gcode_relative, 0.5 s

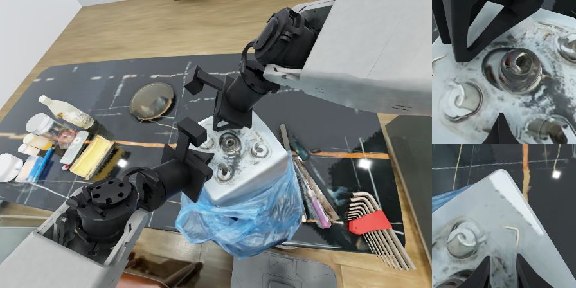R 496 267 220, -12 58 -80, 99 5 -10, 22. L 413 273 209, 64 -38 -67, -51 -86 -1, 0. Camera 290 176 556, 40 23 -89, 16 -97 -18

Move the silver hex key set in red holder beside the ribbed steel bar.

T1 G91 G1 X-7.8 Y-95.4 Z13.2 A10.2 B-0.9 C-13.9 S22.2
T2 G91 G1 X-5.3 Y2.6 Z37.1 A0.0 B0.0 C0.0 S0.0
